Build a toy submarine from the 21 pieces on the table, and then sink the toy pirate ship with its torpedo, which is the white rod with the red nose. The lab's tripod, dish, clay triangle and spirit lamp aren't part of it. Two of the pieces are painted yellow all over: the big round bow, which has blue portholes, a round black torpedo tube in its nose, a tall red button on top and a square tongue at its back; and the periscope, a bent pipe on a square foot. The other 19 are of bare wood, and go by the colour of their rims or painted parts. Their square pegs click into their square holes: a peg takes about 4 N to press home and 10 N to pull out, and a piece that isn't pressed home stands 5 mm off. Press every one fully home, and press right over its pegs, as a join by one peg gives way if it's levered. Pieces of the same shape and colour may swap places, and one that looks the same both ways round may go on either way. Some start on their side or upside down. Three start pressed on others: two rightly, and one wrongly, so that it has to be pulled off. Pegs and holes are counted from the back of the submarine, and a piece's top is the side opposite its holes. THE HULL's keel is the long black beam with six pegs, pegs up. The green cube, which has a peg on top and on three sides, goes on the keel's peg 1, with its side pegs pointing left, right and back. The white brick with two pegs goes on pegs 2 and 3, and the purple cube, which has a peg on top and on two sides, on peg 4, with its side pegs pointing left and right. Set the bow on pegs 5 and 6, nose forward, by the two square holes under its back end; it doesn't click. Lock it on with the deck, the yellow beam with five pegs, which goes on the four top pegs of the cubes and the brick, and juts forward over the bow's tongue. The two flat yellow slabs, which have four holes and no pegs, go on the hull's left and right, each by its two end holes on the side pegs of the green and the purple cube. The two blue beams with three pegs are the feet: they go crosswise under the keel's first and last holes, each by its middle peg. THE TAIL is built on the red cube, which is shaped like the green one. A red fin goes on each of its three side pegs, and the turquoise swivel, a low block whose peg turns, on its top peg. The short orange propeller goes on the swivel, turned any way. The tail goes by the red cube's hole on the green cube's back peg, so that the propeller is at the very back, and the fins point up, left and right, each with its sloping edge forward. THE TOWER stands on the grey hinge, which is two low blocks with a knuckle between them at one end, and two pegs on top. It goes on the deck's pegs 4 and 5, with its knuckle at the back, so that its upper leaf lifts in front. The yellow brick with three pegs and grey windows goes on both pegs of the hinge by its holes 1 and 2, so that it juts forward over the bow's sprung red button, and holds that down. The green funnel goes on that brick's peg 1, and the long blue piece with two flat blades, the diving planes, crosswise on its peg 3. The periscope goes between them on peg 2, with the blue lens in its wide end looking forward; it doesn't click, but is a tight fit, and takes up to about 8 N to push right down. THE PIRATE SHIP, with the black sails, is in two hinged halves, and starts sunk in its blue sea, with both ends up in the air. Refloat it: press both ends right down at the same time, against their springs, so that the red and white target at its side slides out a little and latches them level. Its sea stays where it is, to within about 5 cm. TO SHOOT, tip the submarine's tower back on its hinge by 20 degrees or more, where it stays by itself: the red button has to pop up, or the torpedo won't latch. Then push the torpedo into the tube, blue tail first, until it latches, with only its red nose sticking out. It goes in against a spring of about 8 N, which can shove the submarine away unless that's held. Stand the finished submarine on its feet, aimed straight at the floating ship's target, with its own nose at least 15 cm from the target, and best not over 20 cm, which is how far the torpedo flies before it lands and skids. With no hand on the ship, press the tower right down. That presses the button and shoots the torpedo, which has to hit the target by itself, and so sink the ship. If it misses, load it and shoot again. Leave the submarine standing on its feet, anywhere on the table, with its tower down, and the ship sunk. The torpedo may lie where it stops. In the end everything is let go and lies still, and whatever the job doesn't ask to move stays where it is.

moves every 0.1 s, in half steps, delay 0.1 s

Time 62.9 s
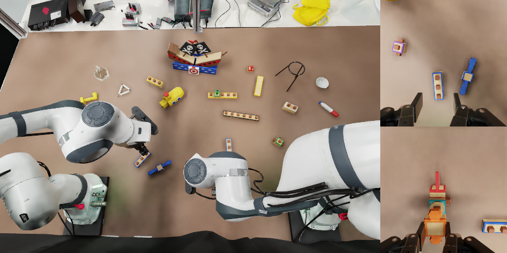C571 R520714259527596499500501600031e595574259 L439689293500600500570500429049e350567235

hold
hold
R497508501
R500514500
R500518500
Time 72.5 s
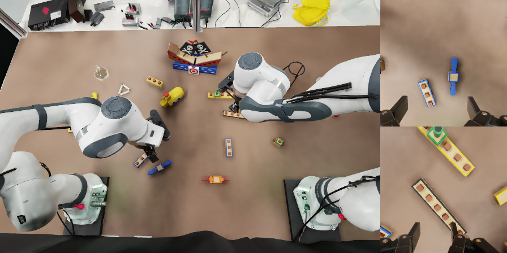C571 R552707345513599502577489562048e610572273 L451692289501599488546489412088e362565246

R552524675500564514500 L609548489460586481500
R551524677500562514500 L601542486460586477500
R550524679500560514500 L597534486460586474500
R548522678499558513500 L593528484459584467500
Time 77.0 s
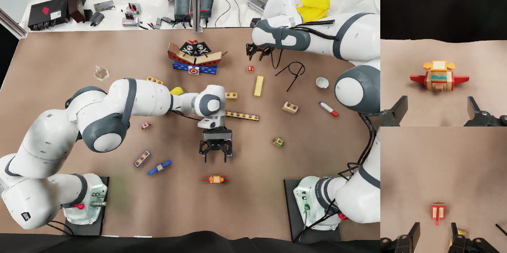C571 R578713416500600500600500494048e611600310 L519723277499549413400500500088e427622300

Le501502498
L503502502e500502500
Le500502500
Le500502500
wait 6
L502506489
L501514477
L500520467
L500524460
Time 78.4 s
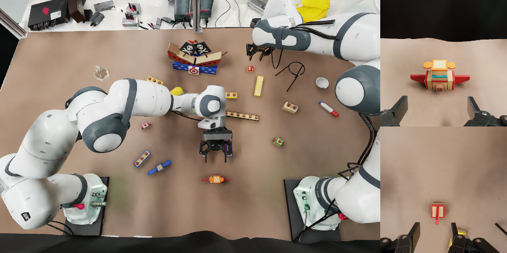C571 R578713415500600500600500494048e611600310 L519724277500550413400500500088e427622299

L499522457
L501520458
L501518461
L502516463
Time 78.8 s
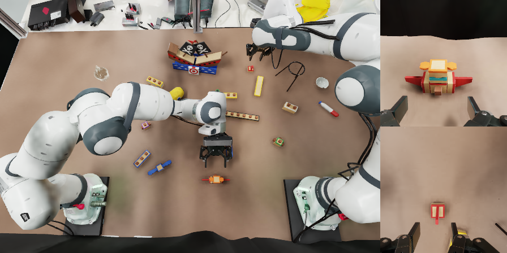C571 R578713415500600500600500494048e611600310 L519728271498551414400499501088e428622298

L503514466
L504512467
L503512469495498497500
L505510470495498497500
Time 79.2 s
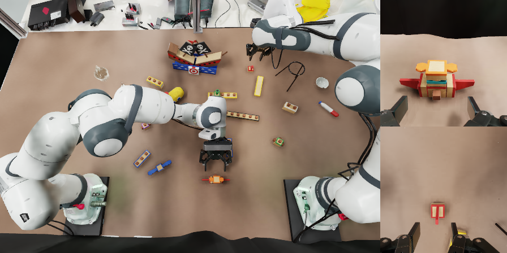C571 R578713415500600500600500494048e611600310 L519730267498552414400498501088e429622297

L506508475493498496500
L507506478493498496500
L507506478493498496500
L508508477493496496500
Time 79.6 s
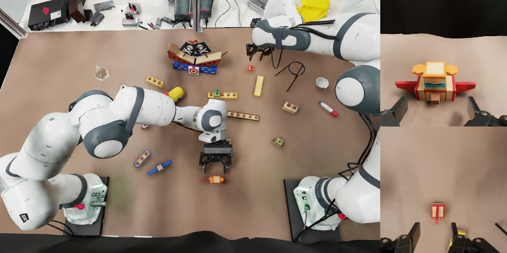C571 R578713415500600500600500494048e611600310 L518732265497552415400497502088e430622296

L508510477493496496500
L510508478493496496500
L510506480493496496500
L510502485493496496500
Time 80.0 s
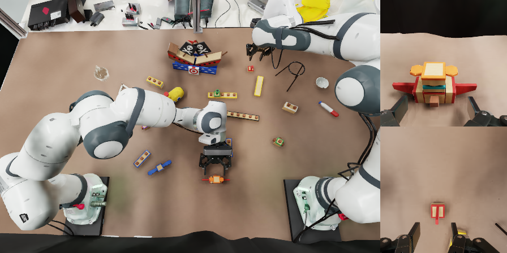C571 R578713415500600500600500494048e611600310 L518733263496552415400497502088e430622295

L510502488493496496500
L510500488492496495500
L509500489492496495500
L506502490493496496460
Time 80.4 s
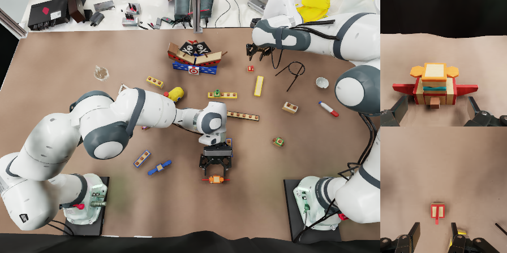C571 R578713415500600500600500494048e611600310 L519733263497552415400498502088e430622295

L504502493495498497460
L502500497497498498460
L503498499498500499460
L501498503500500500460
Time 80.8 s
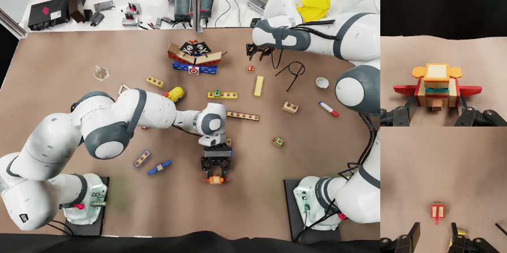C571 R578713415500600500600500494048e611600310 L519733261499550413400500501063e430623295

L501498503500500500460
L501498503500500500460
hold
hold
